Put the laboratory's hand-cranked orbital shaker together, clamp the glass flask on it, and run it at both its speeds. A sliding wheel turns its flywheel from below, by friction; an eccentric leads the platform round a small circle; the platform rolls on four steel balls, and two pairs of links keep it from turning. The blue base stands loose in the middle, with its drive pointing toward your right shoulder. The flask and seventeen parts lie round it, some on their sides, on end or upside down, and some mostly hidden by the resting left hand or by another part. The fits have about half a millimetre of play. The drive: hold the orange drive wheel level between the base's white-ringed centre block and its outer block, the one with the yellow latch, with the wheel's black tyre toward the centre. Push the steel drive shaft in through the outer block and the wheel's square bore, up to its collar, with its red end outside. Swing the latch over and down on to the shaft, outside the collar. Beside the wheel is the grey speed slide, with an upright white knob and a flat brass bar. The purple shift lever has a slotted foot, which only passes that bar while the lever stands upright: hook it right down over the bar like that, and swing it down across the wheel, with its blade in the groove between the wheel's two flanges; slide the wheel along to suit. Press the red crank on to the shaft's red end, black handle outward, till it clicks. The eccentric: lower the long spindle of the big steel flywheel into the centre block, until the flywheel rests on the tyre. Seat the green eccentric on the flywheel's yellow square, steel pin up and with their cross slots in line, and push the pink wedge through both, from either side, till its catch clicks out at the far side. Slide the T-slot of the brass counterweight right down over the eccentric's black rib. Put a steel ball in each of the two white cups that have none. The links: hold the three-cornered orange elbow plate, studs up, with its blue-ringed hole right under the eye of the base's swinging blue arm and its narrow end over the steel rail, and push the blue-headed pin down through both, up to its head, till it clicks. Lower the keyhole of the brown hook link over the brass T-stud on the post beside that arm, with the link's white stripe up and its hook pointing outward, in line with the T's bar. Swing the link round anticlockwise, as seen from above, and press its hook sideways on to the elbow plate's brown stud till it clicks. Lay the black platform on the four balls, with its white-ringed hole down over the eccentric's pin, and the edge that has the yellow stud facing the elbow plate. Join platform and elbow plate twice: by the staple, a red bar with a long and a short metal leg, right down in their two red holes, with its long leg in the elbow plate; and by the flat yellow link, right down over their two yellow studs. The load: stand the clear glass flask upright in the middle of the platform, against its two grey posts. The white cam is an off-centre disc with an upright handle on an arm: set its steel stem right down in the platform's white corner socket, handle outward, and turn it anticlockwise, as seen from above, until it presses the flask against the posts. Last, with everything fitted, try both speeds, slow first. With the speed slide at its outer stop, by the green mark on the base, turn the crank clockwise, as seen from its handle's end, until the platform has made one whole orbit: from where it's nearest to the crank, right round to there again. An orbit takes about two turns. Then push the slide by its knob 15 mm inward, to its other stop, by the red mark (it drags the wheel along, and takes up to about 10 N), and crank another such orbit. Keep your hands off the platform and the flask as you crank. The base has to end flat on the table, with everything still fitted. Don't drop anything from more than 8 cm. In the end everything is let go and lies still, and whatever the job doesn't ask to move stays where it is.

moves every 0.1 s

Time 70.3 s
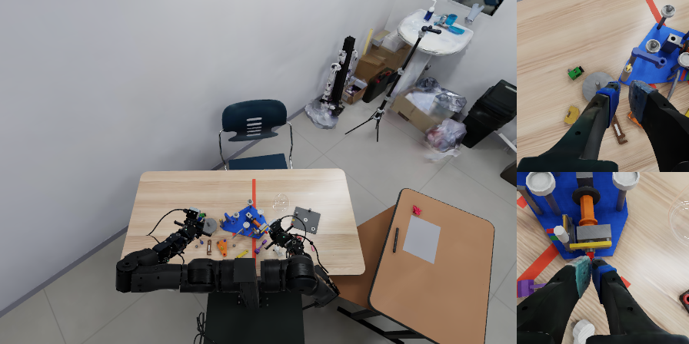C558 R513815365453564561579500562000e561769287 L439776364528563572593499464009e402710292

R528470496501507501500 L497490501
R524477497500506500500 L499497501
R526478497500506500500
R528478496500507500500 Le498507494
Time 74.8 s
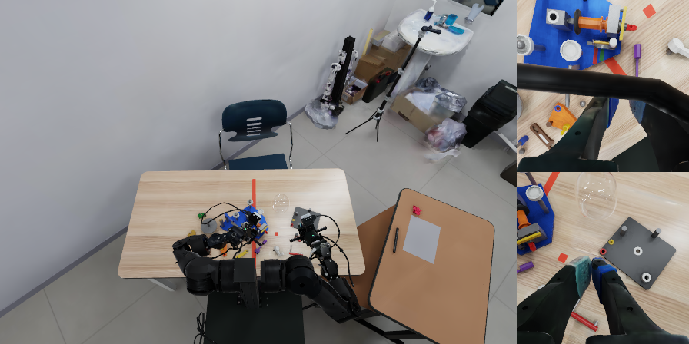C558 R545791362475563574595500532000e571753272 L494796355529588537578501438009e427763325

L531488490500503499500e528506514
L523491492e521504510
L514494495e513502506
L506497498e505501503
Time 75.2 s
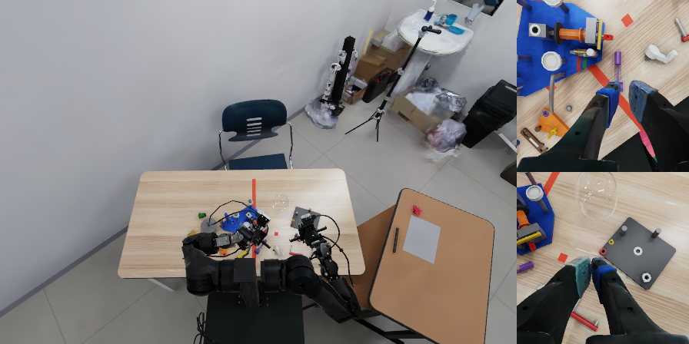C558 R545791362475563574595500532000e571753272 L502793352530588536577500436009e434764329

hold
hold
hold
hold
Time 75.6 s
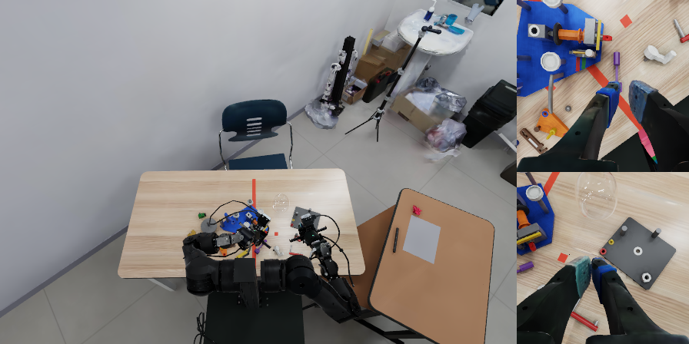C558 R545791362475563574595500532000e571753272 L502793352530588536577500436009e435764328

L498515498499500500531
L497530495498500500531
L494541490496500502520
L494543490497500502500e498521466
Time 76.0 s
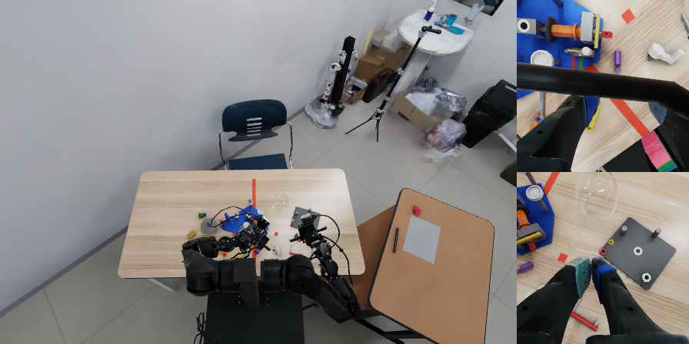C558 R545791362475563574595500532000e571753272 L502802352530588537576501435039e434767324

L495542492e500522463
L496535491497498499500
L500533494497499499500
L501531501
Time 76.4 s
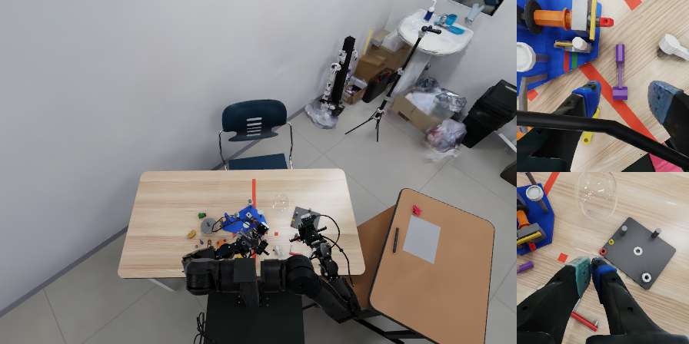C558 R545791362475563574595500532000e571753272 L501816351530588537577501436040e434773314

L501530502e509510483
L504524501e511510485
L505520500
L505516499
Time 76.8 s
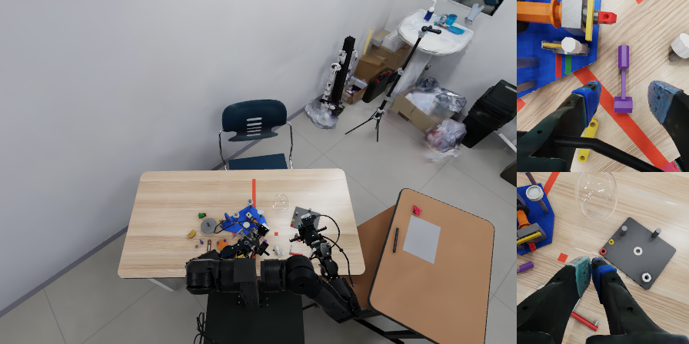C558 R545791362475563574595500532000e571753272 L502824353529589536577501436040e438775311

L504512501
L503510501
L503509500
L503508500
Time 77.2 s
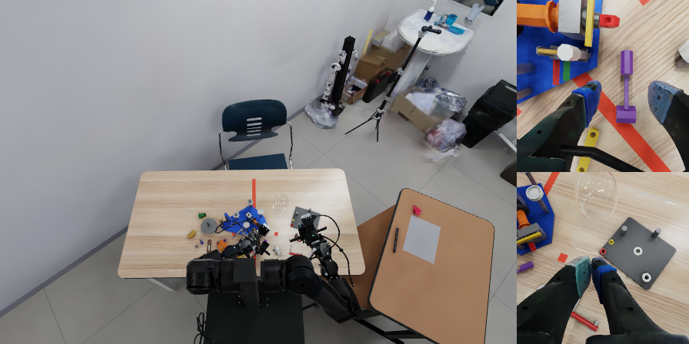C558 R545791362475563574595500532000e571753272 L503828354529588536577501436040e439776311

L503508500
L503508500
L502506499
L502503498
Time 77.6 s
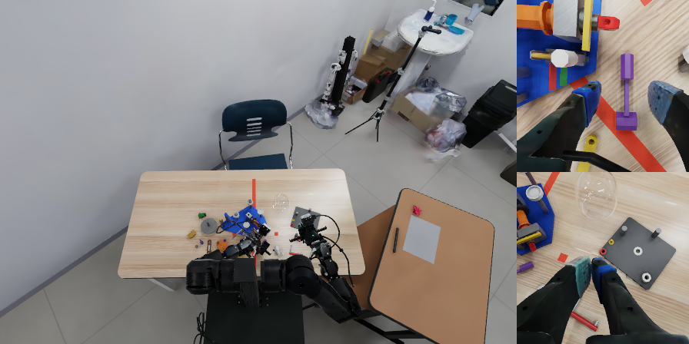C558 R545791362475563574595500532000e571753272 L503830355529589536577501436040e441776311

L501501498
L501501498
L501501498
L500501498
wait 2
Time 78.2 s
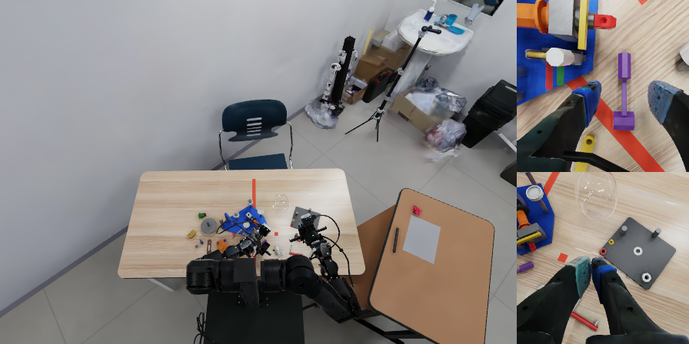C558 R545791362475563574595500532000e571753272 L503830354530589536577500436040e441777311

hold
hold
L504508502500500500488
L507513505500499500488
L507515504499499499493
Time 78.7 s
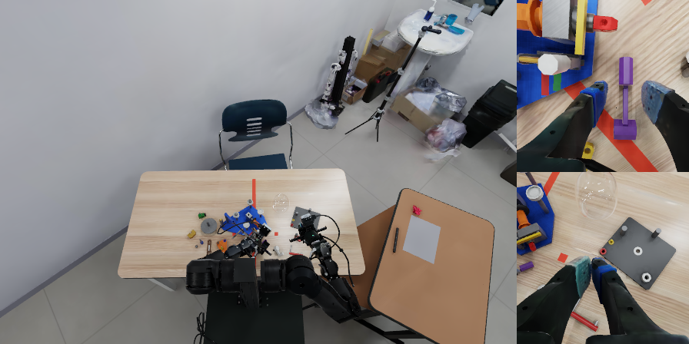C558 R545791362475563574595500532000e571753272 L505834355530589536577500436029e443777311

L508510504
L505509504
L505507504
L504506504
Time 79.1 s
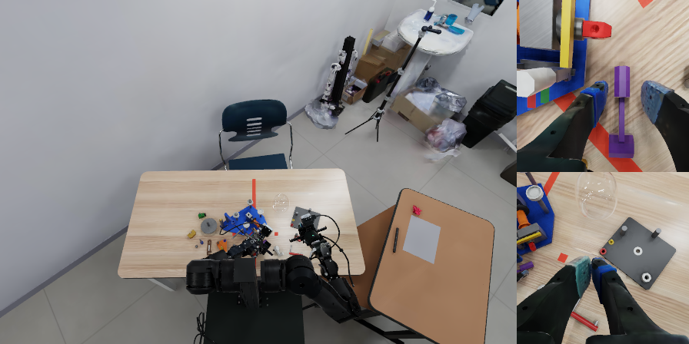C558 R545791362475563574595500532000e571753272 L506838356530589535577499437029e446777311

L503505504
L503504504
L502502505
L502502505
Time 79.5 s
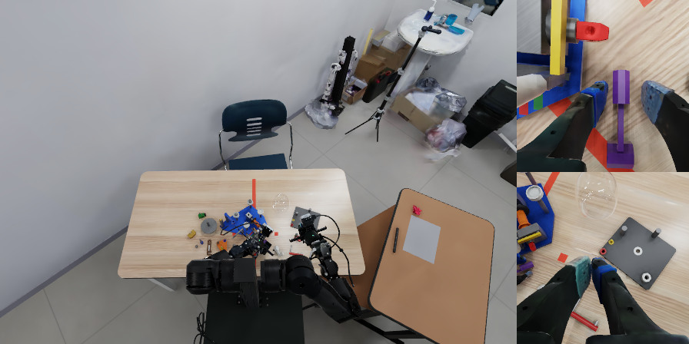C558 R545791362475563574595500532000e571753272 L507840356530589535577498436029e447778311

L502500505501499500471
L501500503501499501471
L499500502500500501484
L499500502500500501488
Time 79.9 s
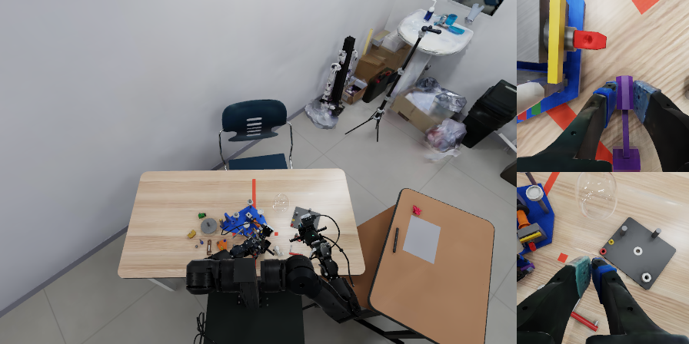C558 R545791362475563574595500532000e571753272 L508840357531588535578498437012e448778311

L498500503501500501488
L498500503501500501488
L499500502
hold
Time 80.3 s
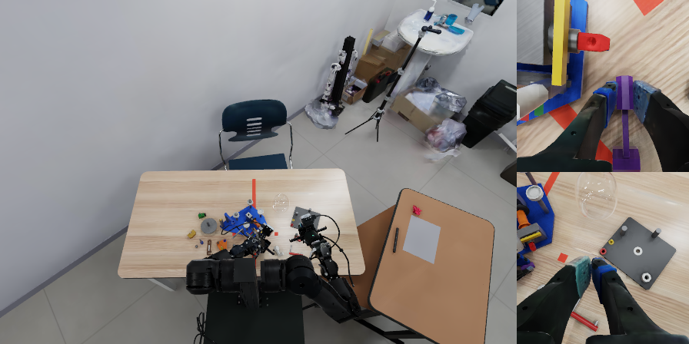C558 R545791362475563574595500532000e571753272 L508840357530588536578499437012e448778312

hold
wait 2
R496500500503493500540 L498487500501501500490
R493500500507486500540 L496474499502502500490
R490503498508483501540 L497468497508506495490
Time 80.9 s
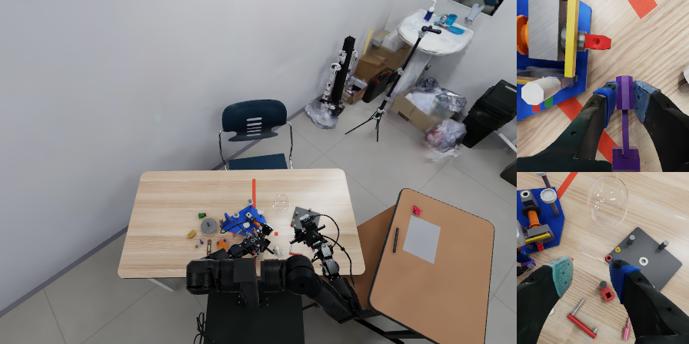C558 R543791363465558574590498544036e572753272 L507833357532587537576499436012e445777312

R488505497507483502520 L497471494512510492490
R486502499508483502507 L493472495513512492490
R486499501509483502500 L492470497513511492490
R485498501509484502500 L490467499514511492490
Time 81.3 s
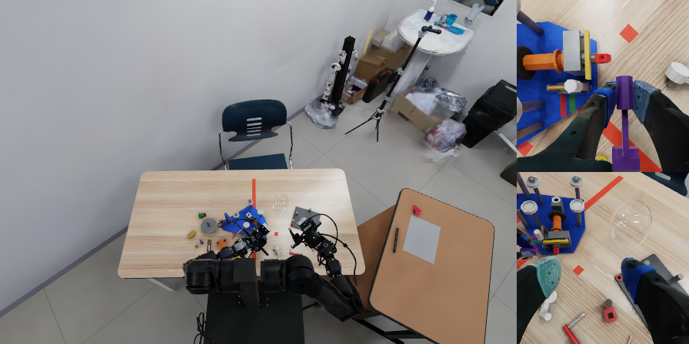C558 R537791362446548570577494564049e574752274 L506820357548574547566504425012e433774309

R484501498507484502500e511493515 L490468495514511492490
R482502497507483502500e514491519 L488469494514511492490
R482502498508482501500 L488470493513511492490
R481501499508483501500 L487471493513511493490
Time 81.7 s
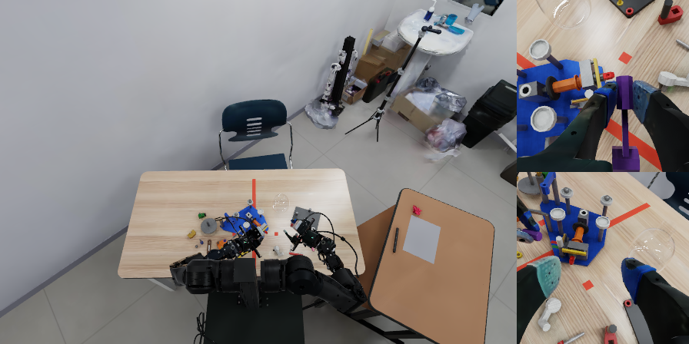C558 R529791361430539559560488579049e577751281 L503807355564558550554513417012e422769306

R480500500508483502500 L487472493513511493490
R479500499509483502500e505502524 L487472494514511493490
R479501499509483502500e504501525 L487473494514511493490
R480502499509482501500 L488475493513511493490
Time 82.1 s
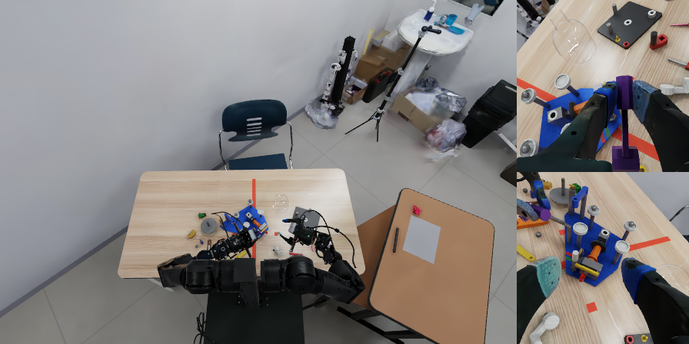C558 R521791360416531544539478590049e577753289 L500795353578539549542525413012e414762304

R478500500509483502500 L488477494513511493490
R476500499508483503500 L489480494513511493490
R476500499508483503500e495507527 L489481496514511493490
R477500500508483503500e496504530 L490485496514511493490
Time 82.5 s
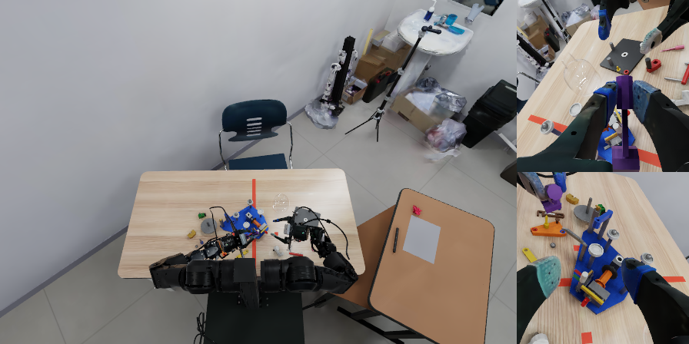C558 R511791359406524525517469594049e575757298 L497786350589520541532537413012e409756302

R477501499509483502500 L491487498514511493490
R476500500509483502500 L493491498514511493490
R475501499509483502500 L494493499514510492490
R477501500509483502500 L496497500508506496490
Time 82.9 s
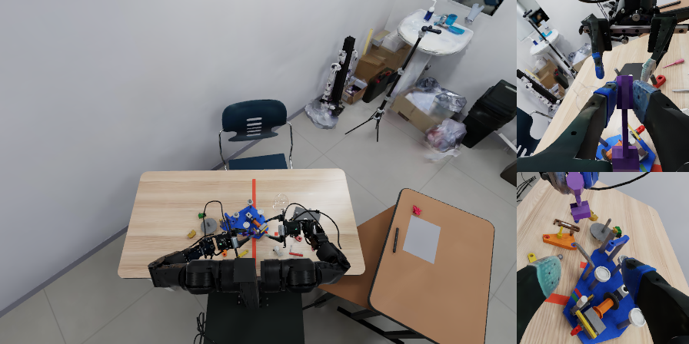C558 R502792358402520505496458591049e571760308 L494784350595505530524550417012e409755303

R479501499508484502500e489500530 L500499500502502499490
R486500500505490502500e494496523 L501498500
R489501500503494500500 L501498499
R489501499502495501500 L501498498
